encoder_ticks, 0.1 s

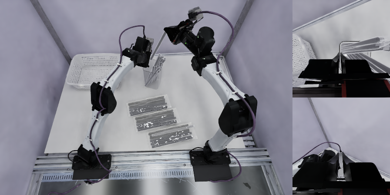R joints 14 93 87 20 -23 16, 479 -106 443, 77 59 22, 63 -75 -20, 8. L joints -31 139 141 -49 -7 -6, 527 4 166, 65 -26 -72, -37 -93 0, 2. Camera -186 -9 937, 52 2 -85, -3 -100 -4
2209,3110,3033,2271,1791,2233,8,1690,3634,3657,1495,1973,1977,2

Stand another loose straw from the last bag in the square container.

2235,3148,2931,2402,1808,2171,0,1687,3624,3631,1512,1966,1980,0
